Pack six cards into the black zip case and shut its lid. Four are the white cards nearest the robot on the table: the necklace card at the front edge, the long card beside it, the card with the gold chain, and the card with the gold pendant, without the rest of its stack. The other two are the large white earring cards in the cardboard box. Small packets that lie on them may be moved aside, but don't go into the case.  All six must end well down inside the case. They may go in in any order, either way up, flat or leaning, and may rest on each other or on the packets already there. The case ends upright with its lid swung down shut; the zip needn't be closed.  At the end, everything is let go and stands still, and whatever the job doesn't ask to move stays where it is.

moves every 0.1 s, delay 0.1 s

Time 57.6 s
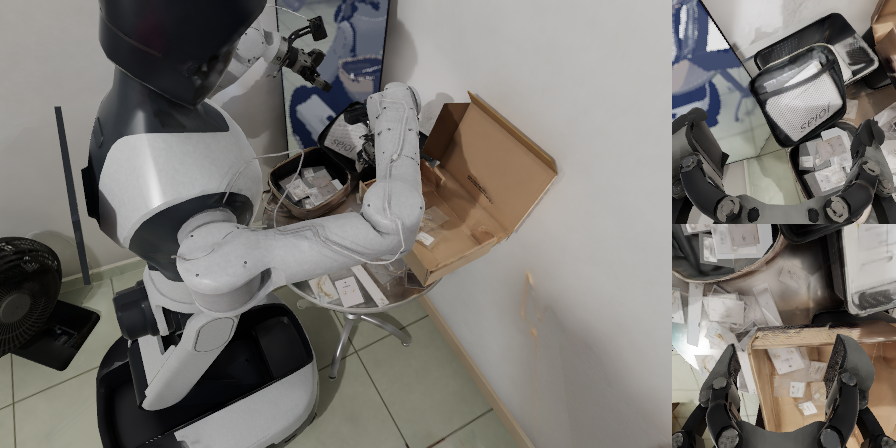C553 R526706453488596526591500542095e522643359 L494680518580557516519499402121e383689490

R528501476499502500520
R529504476499503499519e505490483
R528505478498503499512e504489486
R519517484498499499500
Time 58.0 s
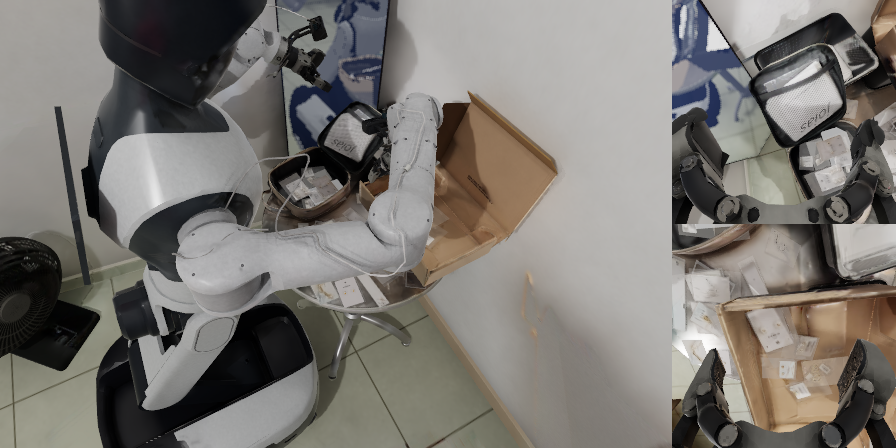C553 R537708443490596525592500539115e524642353 L494680518580557516519499402121e383689490

R510529492500497499500
R504534494499496500500
R502522496
R500517499500499501500
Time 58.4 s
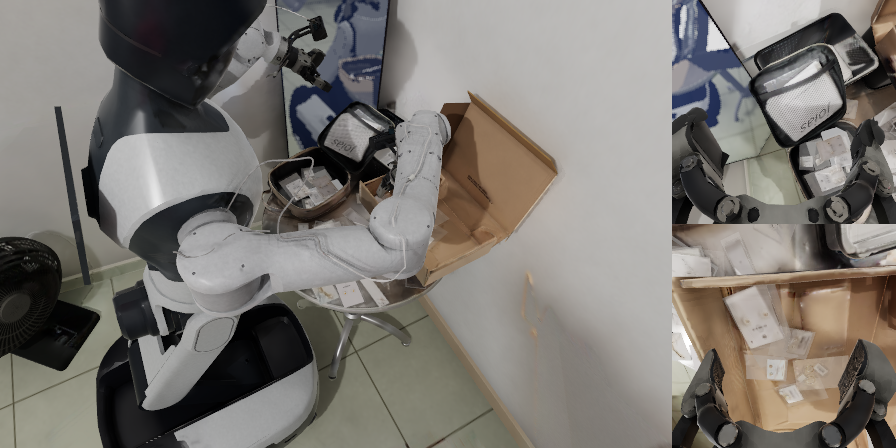C553 R541718441489597524590499543115e524645352 L494680518580557516519499402121e383689490

R498517502500498500500
R498518500499498500500
R498515501500498500500
R498512500
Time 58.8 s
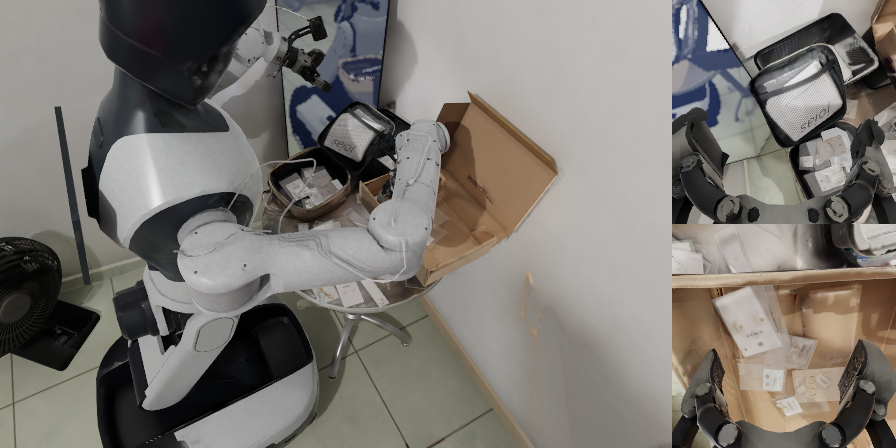C553 R541724441489596524589499545115e524648353 L494680518580557516519499402121e383689490

R498510500500498501500
R499508500
R500508501
R498508501
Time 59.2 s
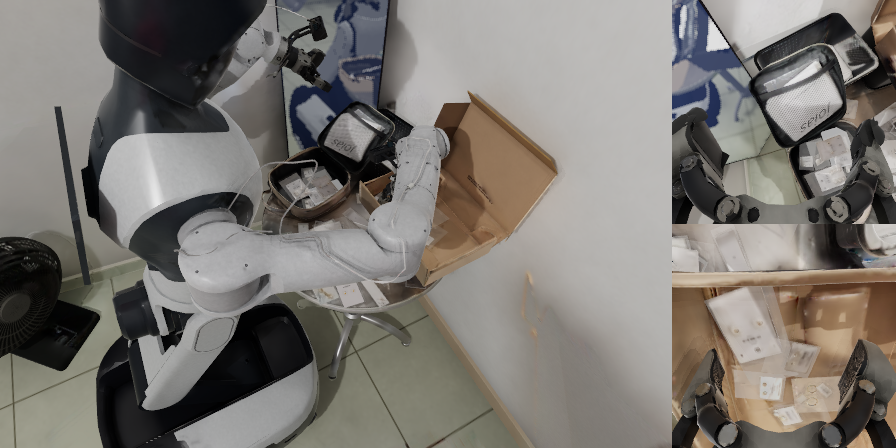C553 R541727441488596524589500546115e524649353 L494680518580557516519499402121e383689490

R498508501500499500500
R498505501
R498502501
hold
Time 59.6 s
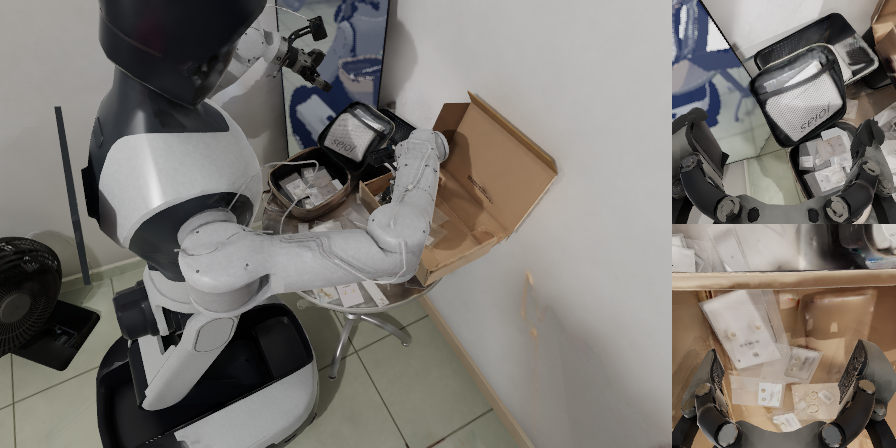C553 R541729441488596524588499547115e524650353 L494680518580557516519499402121e383689490

hold
hold
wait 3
R499503499499499500500
R498505498499498500500
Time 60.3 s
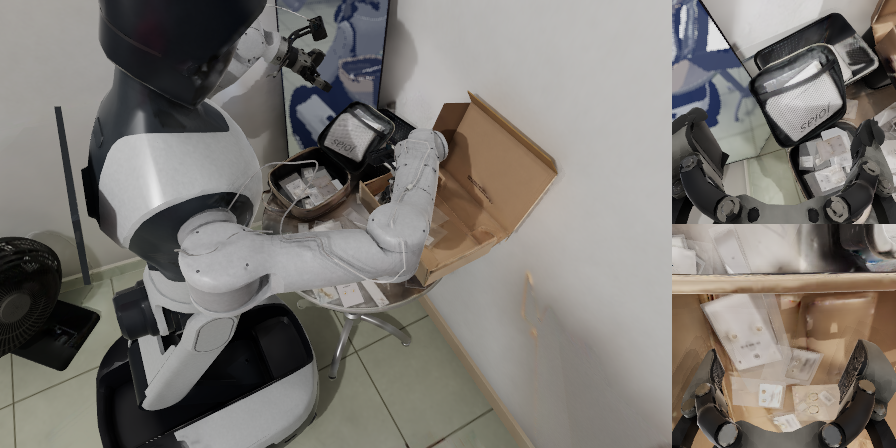C553 R540729441488596523588500547115e523650354 L494680518580557516519499402121e383689490

R498506497499497500500
R498506497
R499506498
R499505499
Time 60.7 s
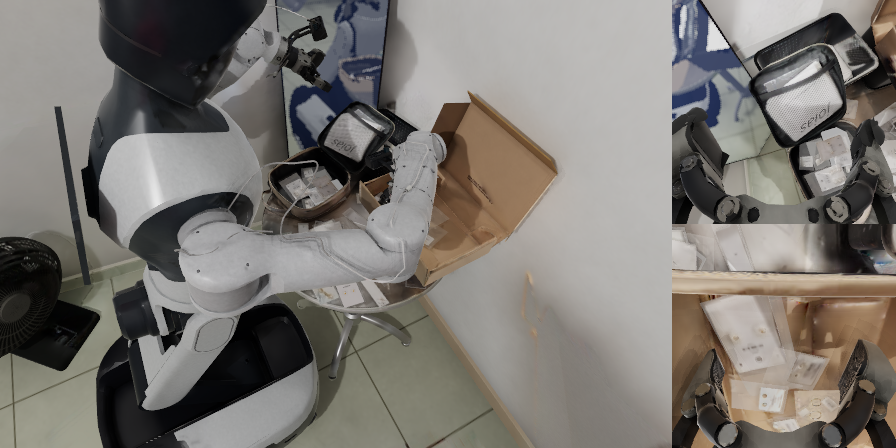C553 R539731440487597522587500550115e523651354 L494680518580557516519499402121e383689490

R500504499
R501504500
R501504500
R501504500
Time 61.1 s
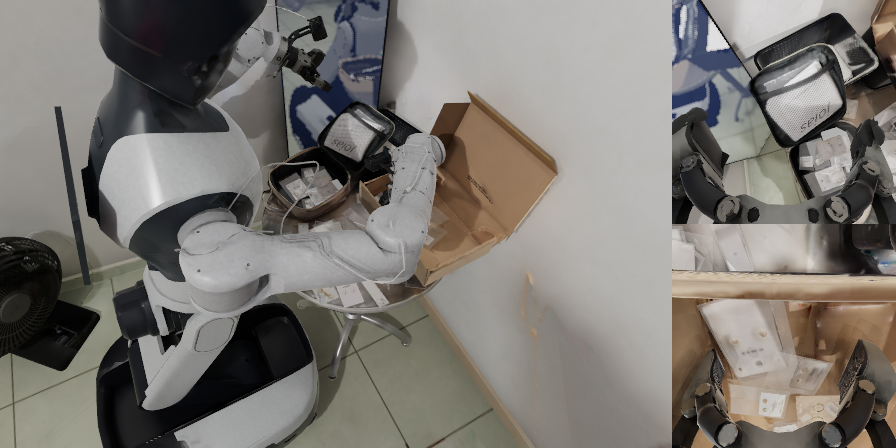C553 R539733440487597522587500550115e523652354 L494680518580557516519499402121e383689490

R500504499
R500505499
R500500500
hold
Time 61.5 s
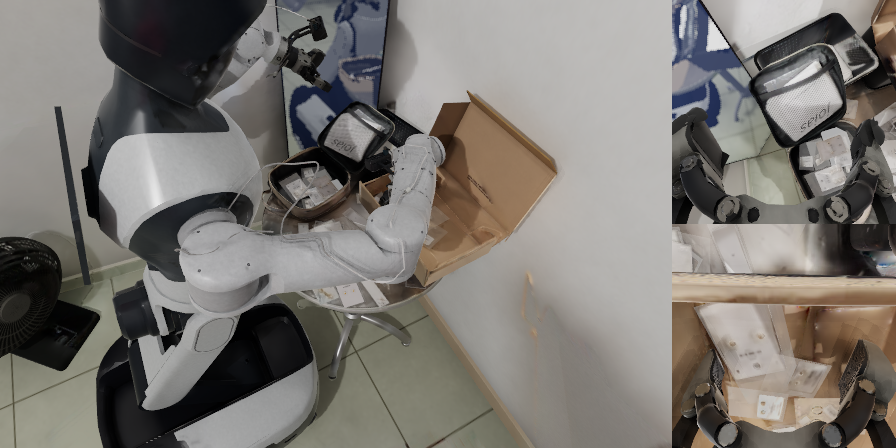C553 R539733441487597523587500550115e523652354 L494680518580557516519499402121e383689490

hold
hold
R503499501500500500488
R506498503500500500488
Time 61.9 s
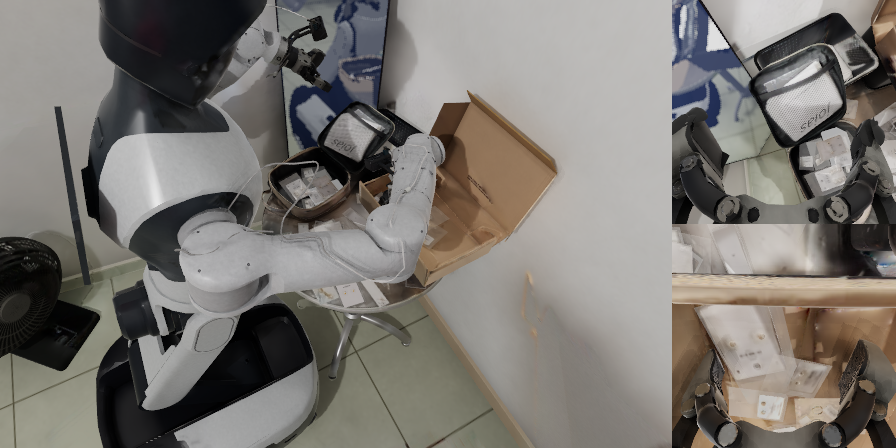C553 R540733441487597523587500550112e523652355 L494680518580557516519499402121e383689490

R507497504500500500480
R506497504500500500486
R503495502500500500491
R501493501
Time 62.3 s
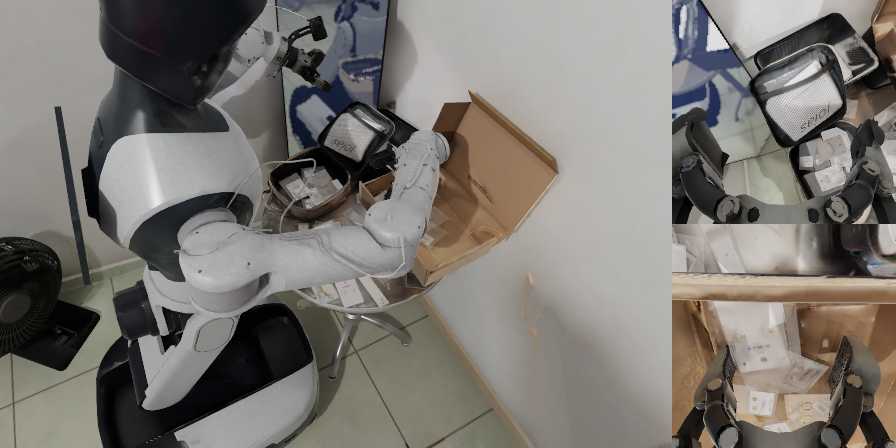C553 R542732442487597522587500550093e522652357 L494680518580557516519499402121e383689490

R497494504501500499523
R494496507501500499523
R493497507501500500516
R494497507
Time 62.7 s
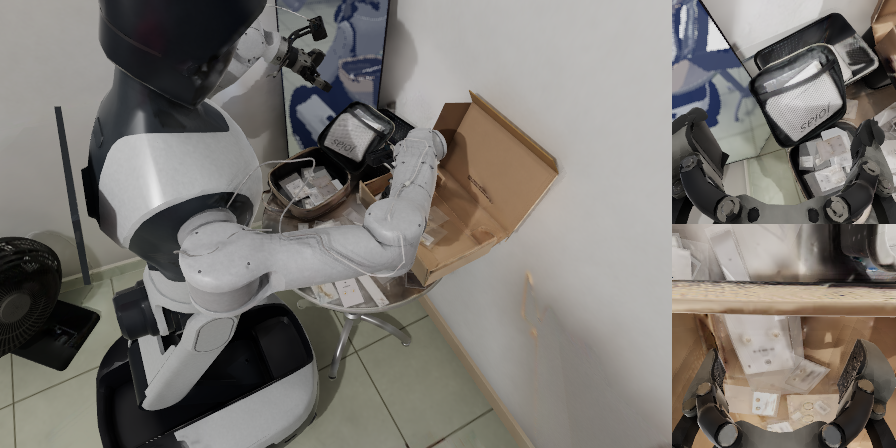C553 R540731443488597523587499550115e522651357 L494680518580557516519499402121e383689490

R494497506
R494498506501500499500
R495498506
R496498506
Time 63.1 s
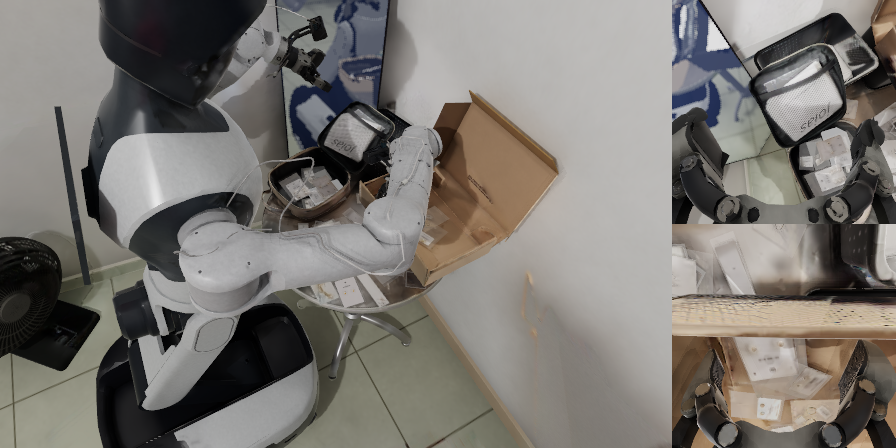C553 R538730445488597523587499550115e522651358 L494680518580557516519499402121e383689490

R498498504
R500498502
R501498501
R501498501
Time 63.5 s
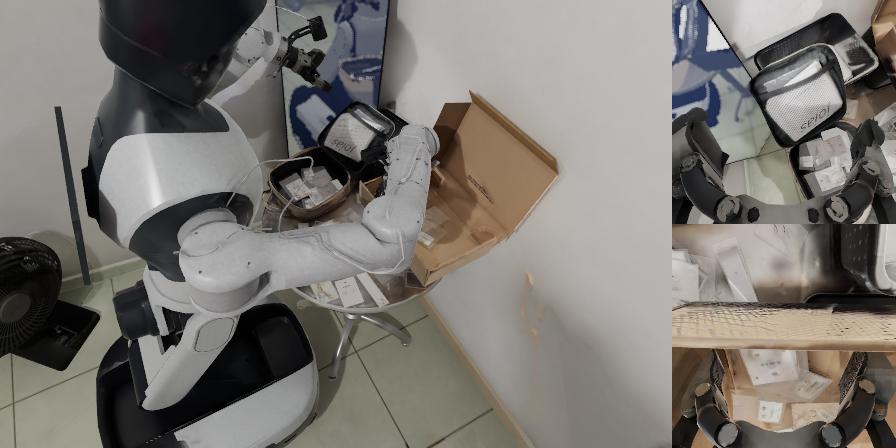C553 R537730446488596523587498550115e522651359 L494680518580557516519499402121e383689490

R501498501
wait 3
R502501502
R504502503500498500500
R502502503
R502502503500498500500
R503503504500497500500
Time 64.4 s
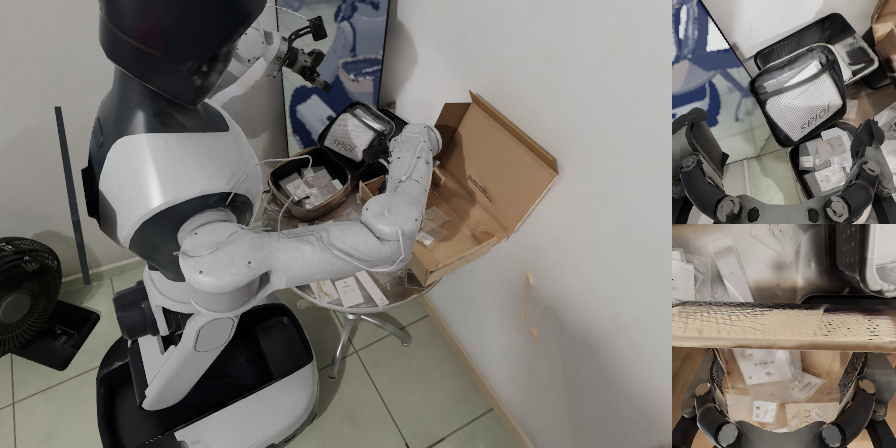C553 R539730447488597523586498552115e521651360 L494680518580557516519499402121e383689490

R502503503
R500504501
R499504500
R499505500
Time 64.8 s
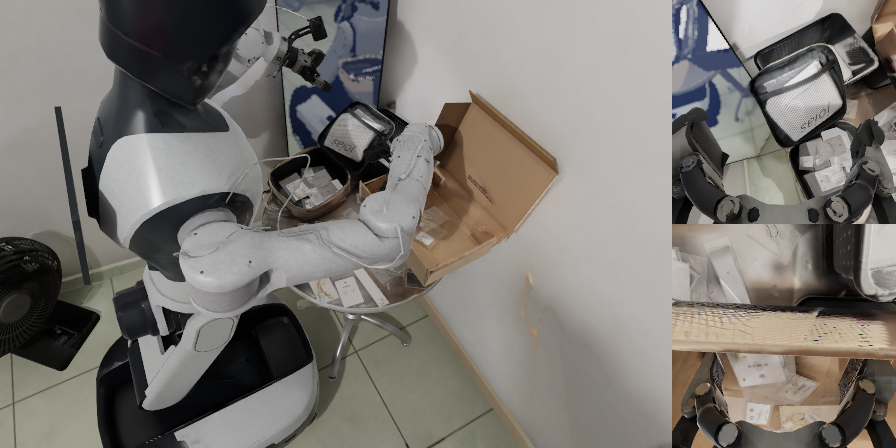C553 R539731448488596523585498553115e521652362 L494680518580557516519499402121e383689490

R499506500
R499506499
R498506499
R499506500
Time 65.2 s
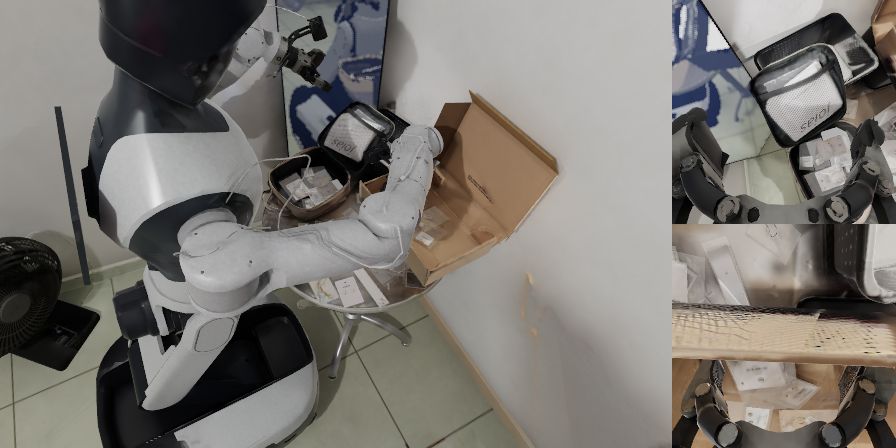C553 R539732448488596523585498553115e520652362 L494680518580557516519499402121e383689490

R499506500e500496503
R499506499e500496503
R500500500500500500500
hold
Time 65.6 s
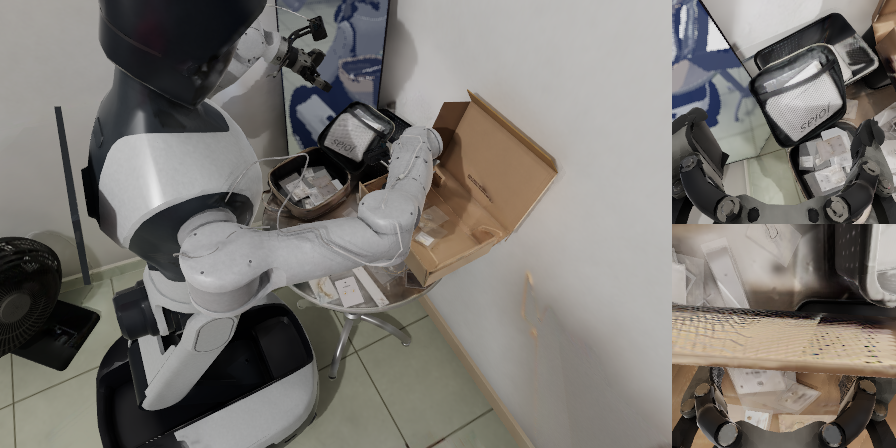C553 R539733449487596524585498553116e520652362 L494680518580557516519499402121e383689490

hold
hold
R502501500500500500488
R504500500500500500488
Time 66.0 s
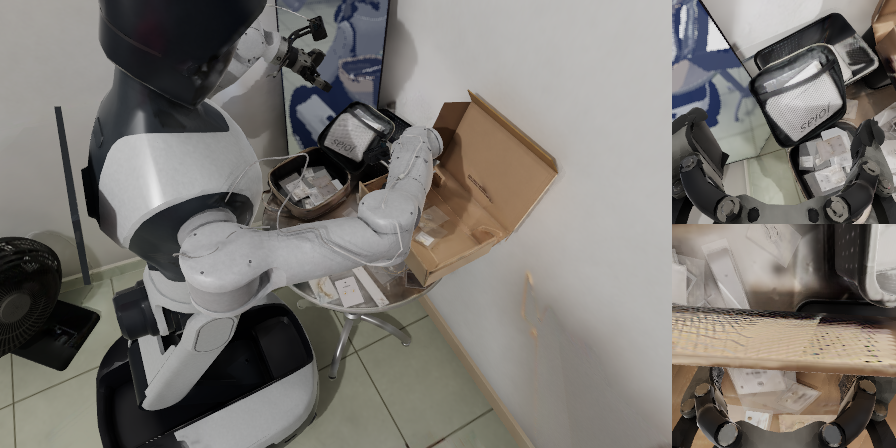C553 R540733449487596524585498553112e520651363 L494680518580557516519499402121e383689490

R505498501500500500480
R504498501499499500486
R504499501500499500480
R503499500500500500487
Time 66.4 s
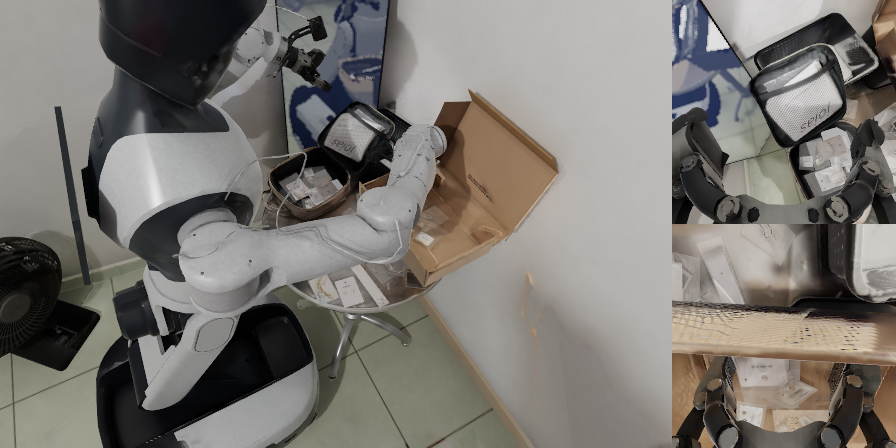C553 R542732449487596524585498553090e520651364 L494680518580557516519499402121e383689490

R504499500500500500480
R504500500499500500486
R504500501499500500480
R504500500500500500487
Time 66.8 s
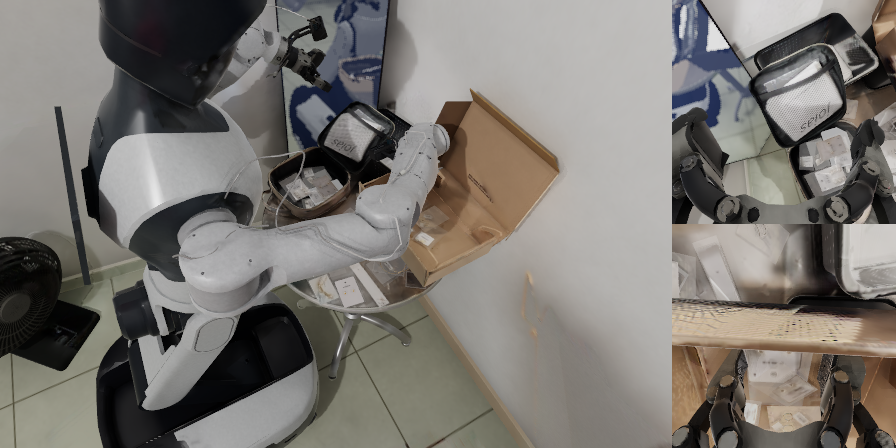C553 R543731450488596524585498553067e519651365 L494680518580557516519499402121e383689490

R502501500500500500492
hold
hold
hold
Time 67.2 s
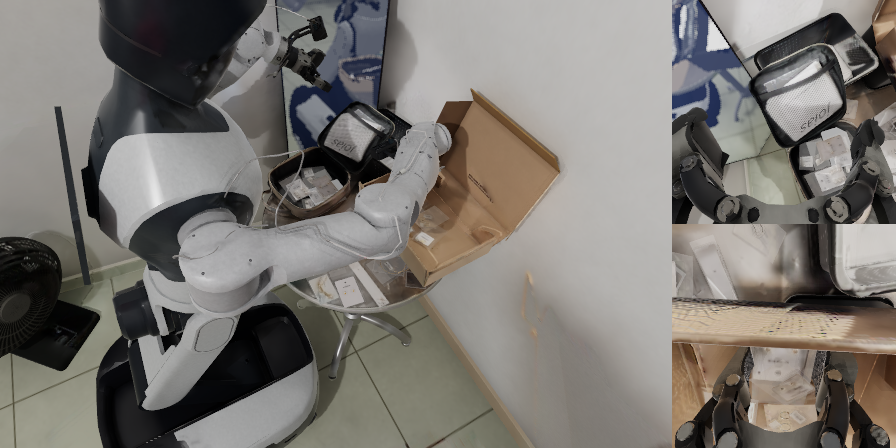C553 R544731450488596524585498553060e519651365 L494680518580557516519499402121e383689490

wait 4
R500501499499505500500
R500501499498511500500
R500501499499508500480
R500501498500502500480
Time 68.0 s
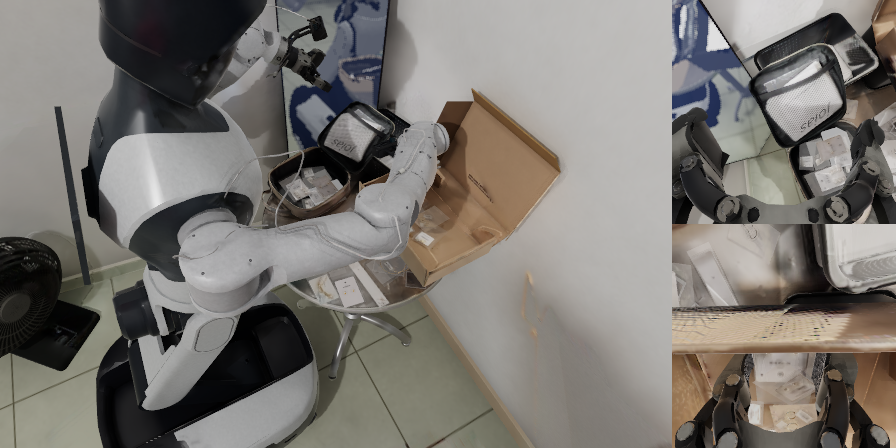C553 R544731450490596524590498544053e519651365 L494680518580557516519499402121e383689490

R500502498500500501486
R500502498499500501488
R501502499499500500488
R501502499499500500488
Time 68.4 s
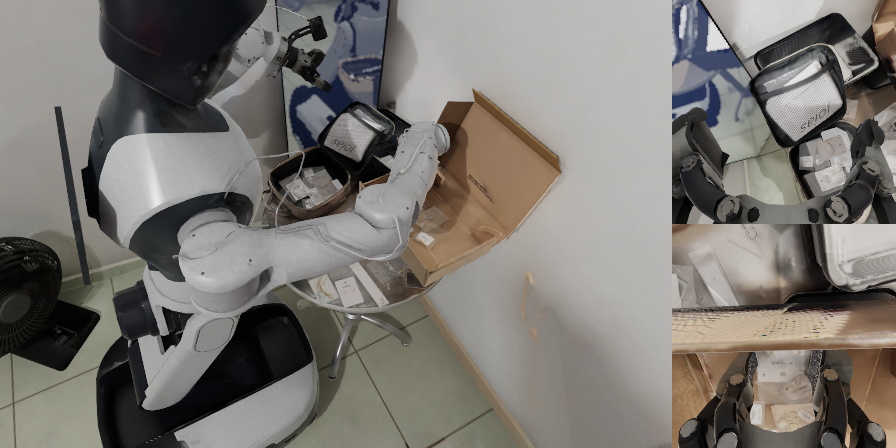C553 R544731450489596524590499544052e519651365 L494680518580557516519499402121e383689490

R500499499503500501490
R500496499506500503490
R499493499512500507490
R500491501516500509490
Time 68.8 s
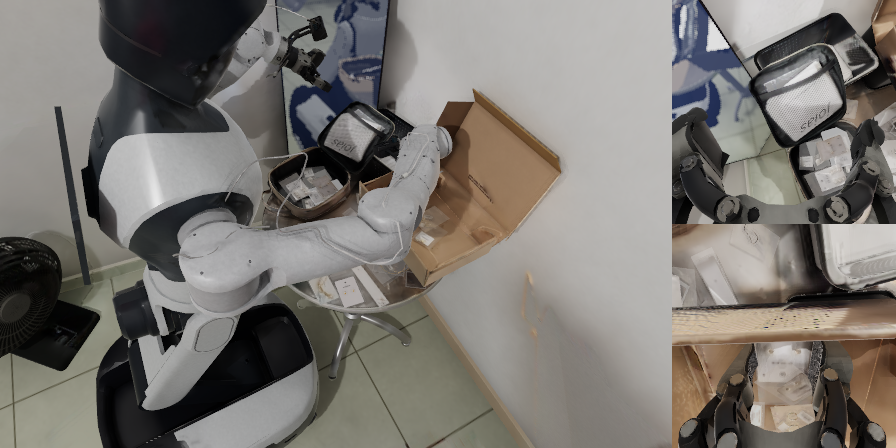C553 R543729450485593533589499545052e521652360 L494680518580557516519499402121e383689490

R501491500517500510490
R500491500517500510490
R500483499510500506490
R500474498503500502490
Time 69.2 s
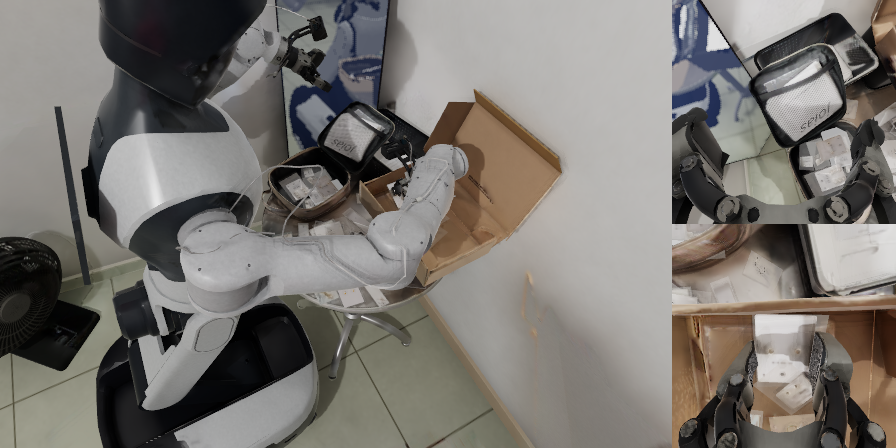C553 R544726449474583550590501544052e524653351 L494680518580557516519499402121e383689490

R500465502
R503463502
R503477501
R502489501
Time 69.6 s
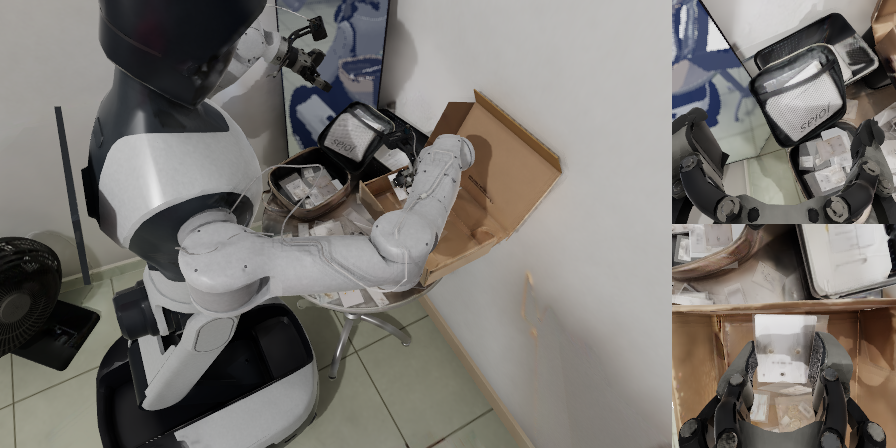C553 R543715450474582551589501545052e525650349 L494680518580557516519499402121e383689490

R501497500
R501498501
R501498501
R501498501
R501498501
R501498501
hold
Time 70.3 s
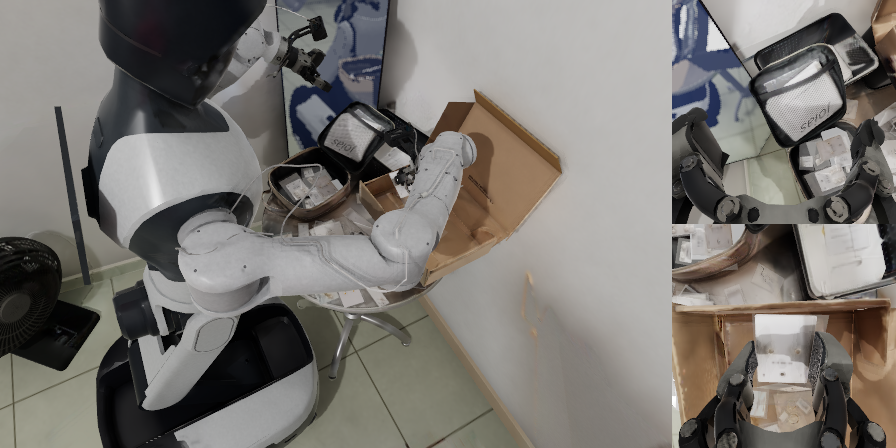C553 R544714450474582551589501545052e525648348 L494680518580557516519499402121e383689490

hold
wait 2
R490481498498501499490
R481463495495502498490
R473472503496501497490
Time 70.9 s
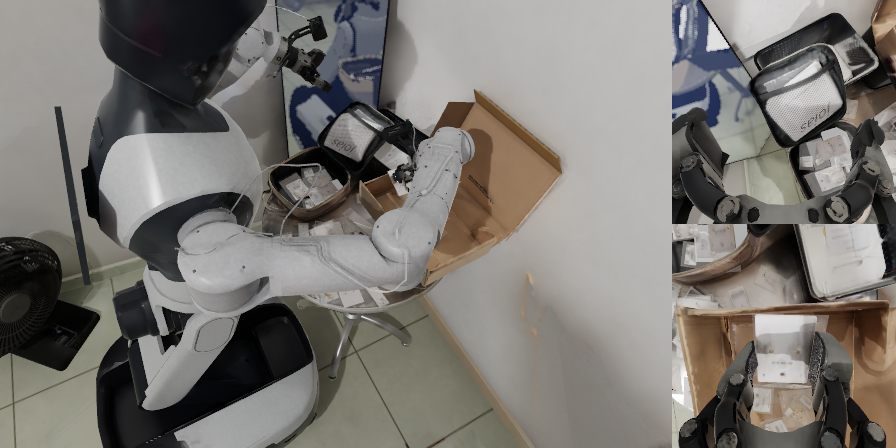C553 R540707449475584548590502543052e525646348 L494680518580557516519499402121e383689490

R470492512496501497490
R466504515496500498490
R476503511
R477505509497500499490
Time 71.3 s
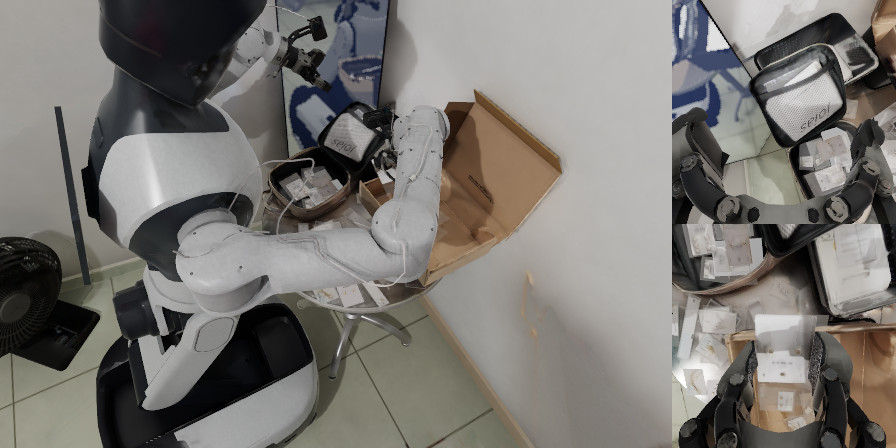C553 R529705454478586546591500542052e525642350 L494680518580557516519499402121e383689490

R473507512496502499490
R464507516496500499490e496507518
R477505510e497508512
R476508510498500500490
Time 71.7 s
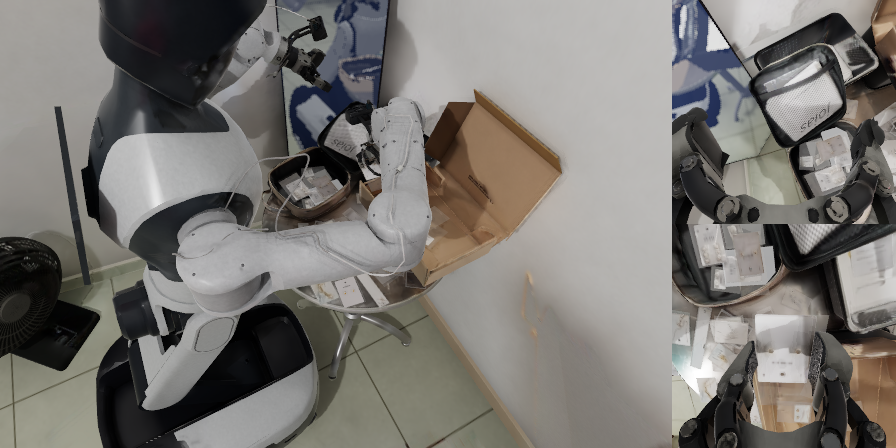C553 R518707459481589542591501541052e523643355 L494680518580557516519499402121e383689490

R473512512498501499490
R465514514497500499490
R477511508
R478513507498500499490
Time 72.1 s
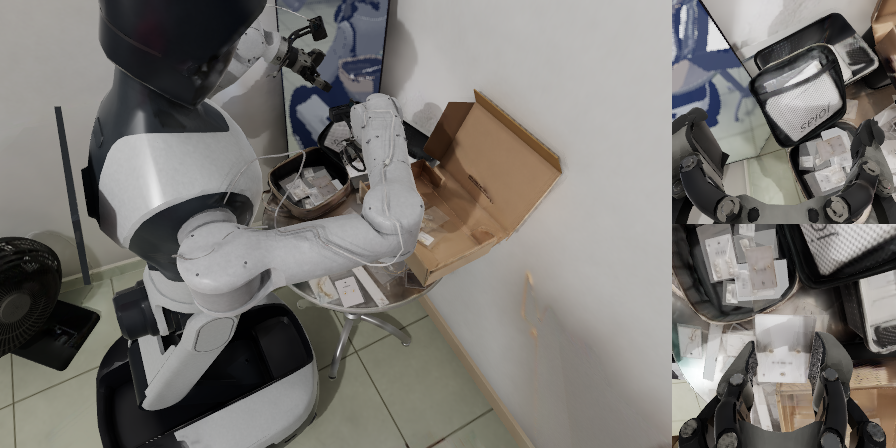C553 R508710464482590540592501539052e521645361 L494680518580557516519499402121e383689490

R476518509497501498490
R467522511497500499490
R478515507
R480515506498500499490
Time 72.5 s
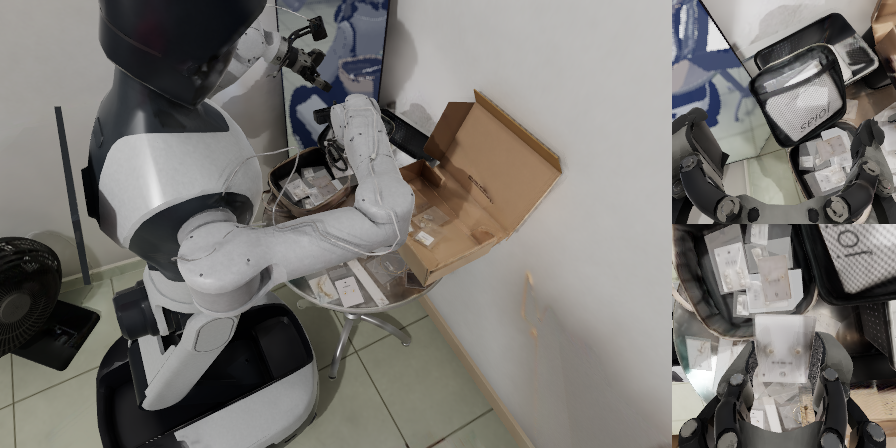C553 R499717467484591537592501538052e518647368 L494680518580557516519499402121e383689490

R477518509497501499490
R468522511497500499490e486516521
R480516506e490514513
R478515507498500500490
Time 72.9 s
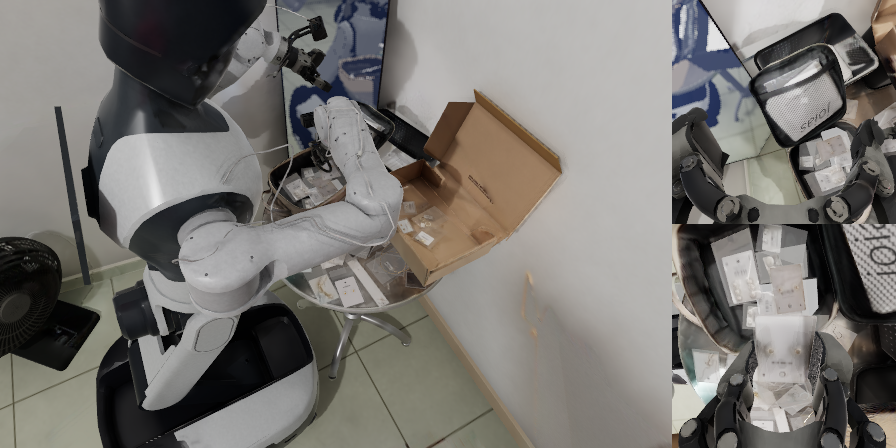C553 R489723471486593534593500538052e514651374 L494680518580557516519499402121e383689490

R476517510498501499490
R468522511497501499490
R480516506
R483519506498500499490
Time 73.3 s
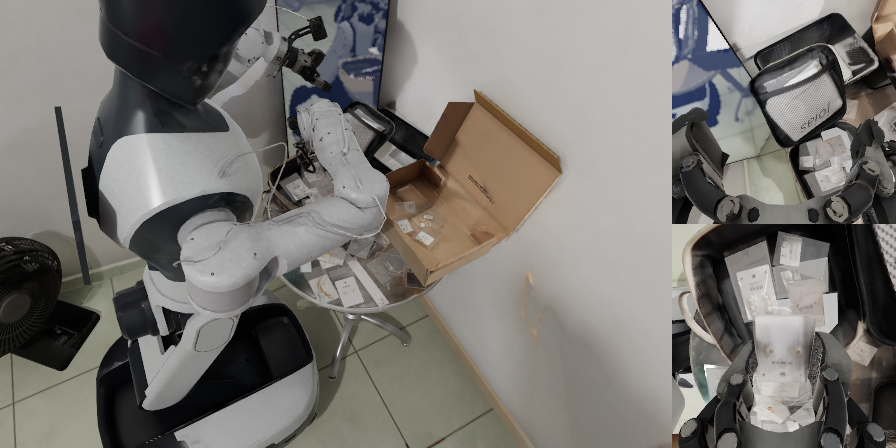C553 R480729475487594532593501536052e508655381 L494680518580557516519499402121e383689490

R483525507498501499490
R475531508497501499490
R484520505e485517509
R493524501e490520502
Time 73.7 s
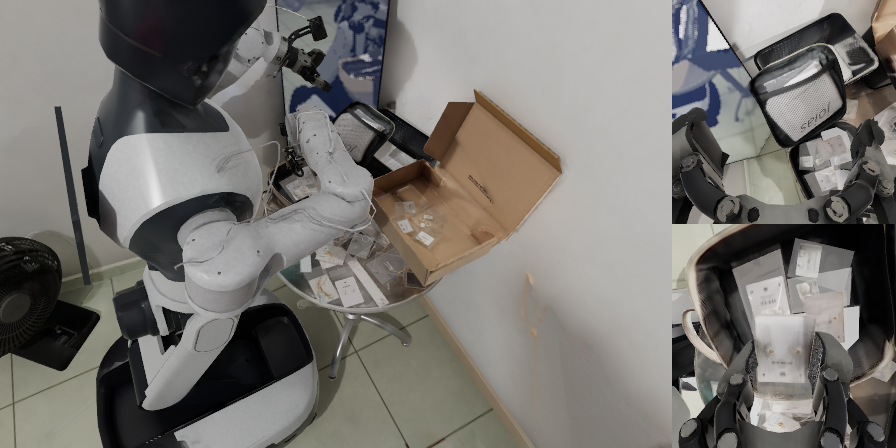C553 R473738477489595529594500535052e502660386 L494680518580557516519499402121e383689490

R498532500
R497539499
R497526499
R499519499
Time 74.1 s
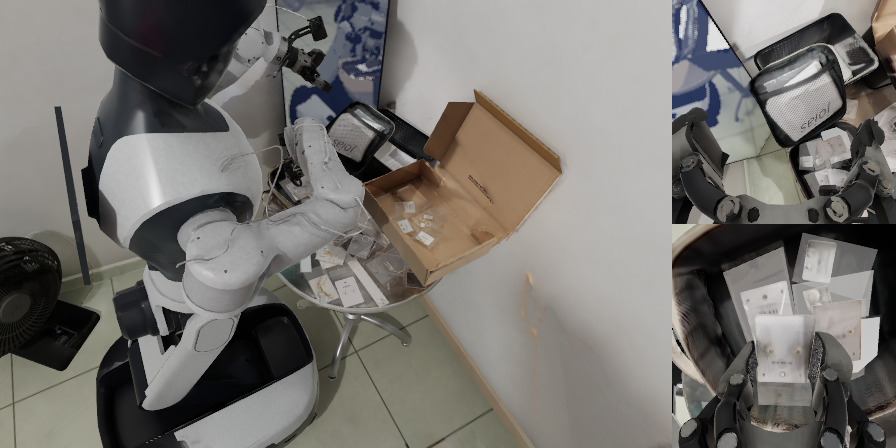C553 R472749477489595529594500534052e498666387 L494680518580557516519499402121e383689490

R500518500
R500514498500499500514e495512498
R499507499500499500513e497509498
R498502500500501501510
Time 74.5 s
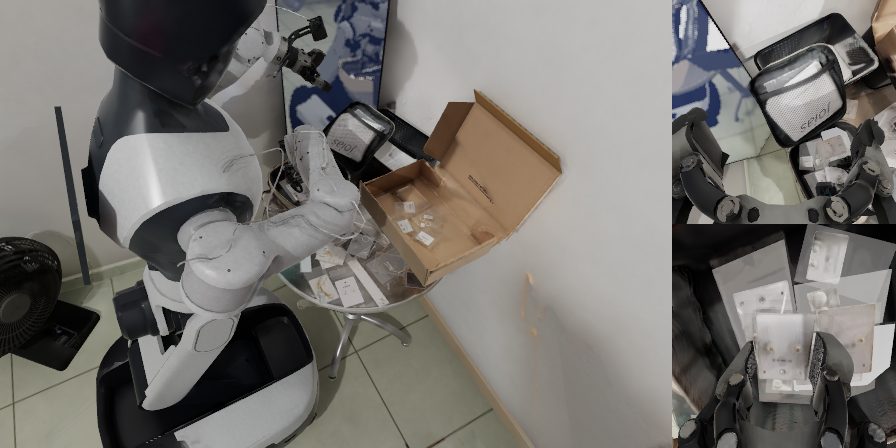C553 R472753478489595530593500536062e496669387 L494680518580557516519499402121e383689490

hold
hold
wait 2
R501482499
R501463499
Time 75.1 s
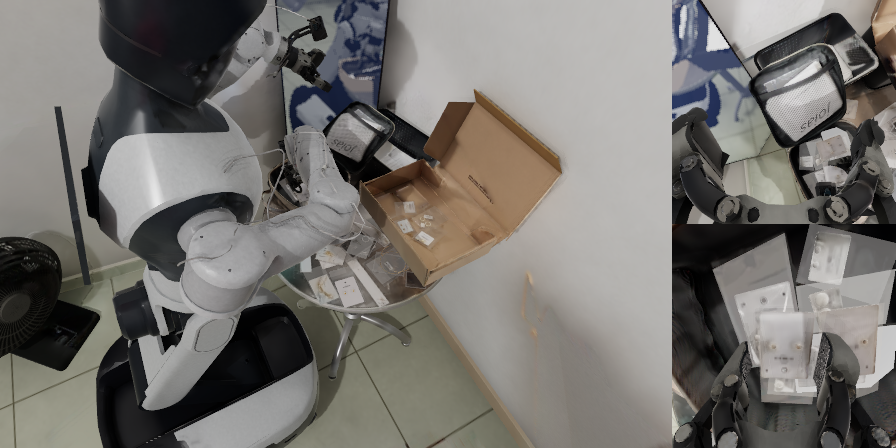C553 R472752477489595529594501535063e497668386 L494680518580557516519499402121e383689490

R501451502
R501451502
R501470502e506493498
R502490502e501501498
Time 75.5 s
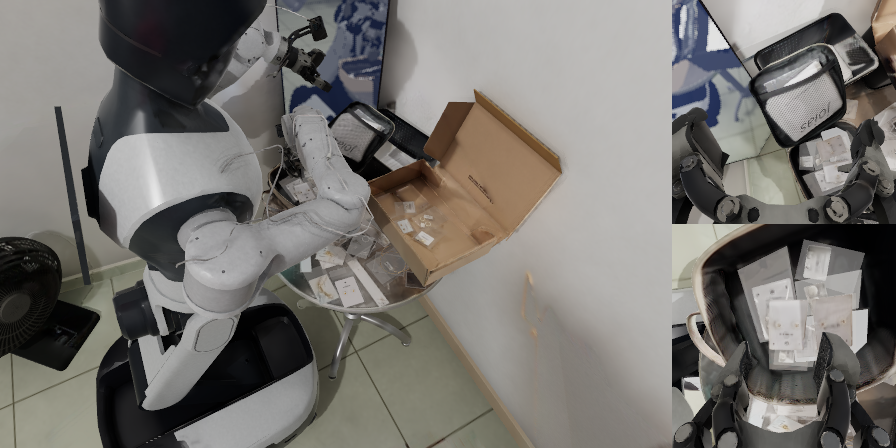C553 R472735478489595530594500535063e501663385 L494680518580557516519499402120e383689490

hold
hold
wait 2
R497501485498501499500
R494502470496501499500
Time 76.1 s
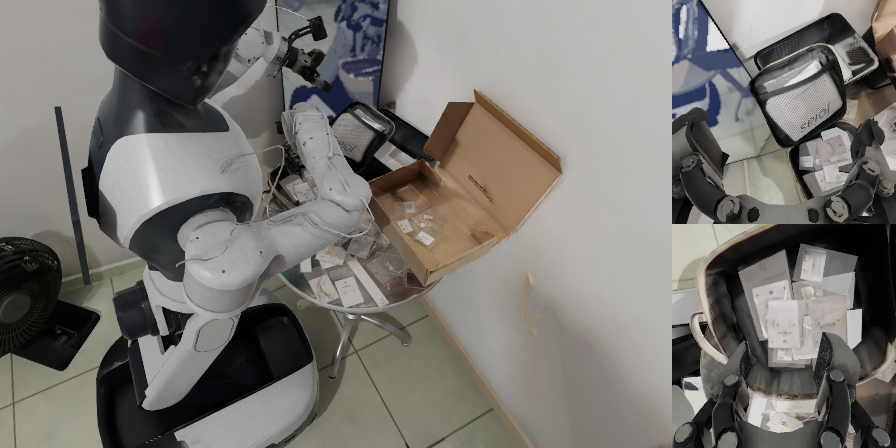C553 R472735476490595529594500533063e502663384 L494680518580557516519499402120e383689490

R491502462494501498500
R495502476496501499500
R494501477497500499500
R494502469496501498500
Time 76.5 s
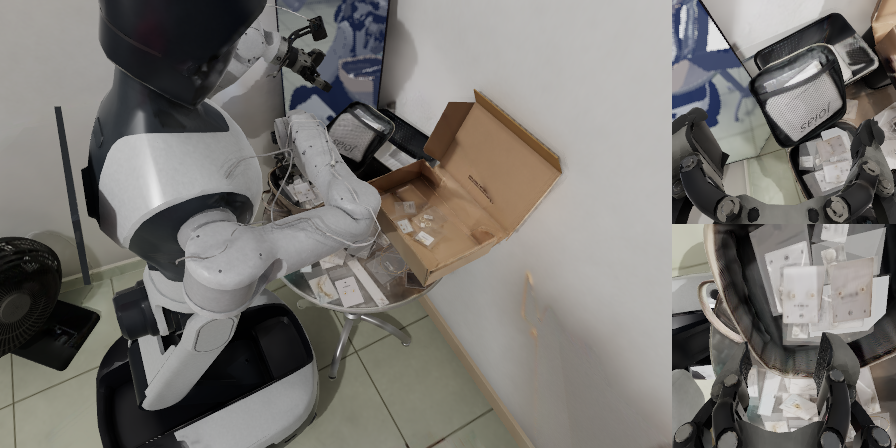C553 R470735464491597523595501532063e507663379 L494680518580557516519499402120e383689490

R491503462494501498500
R495502476496500499500e508489495
R495505477497501499500e507488496
R497508471496502497500
